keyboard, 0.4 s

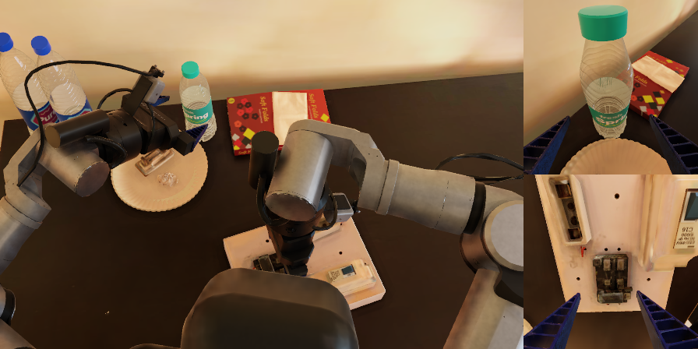R 32 900 354, -1 100 1, 33 1 -94, 73. L -149 885 640, 58 45 68, 76 0 -65, 102. Camera 994, 0 87 49, 100 0 0

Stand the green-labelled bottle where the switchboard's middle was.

R> f19 s1 x1 L> d19 f2 w22 x49
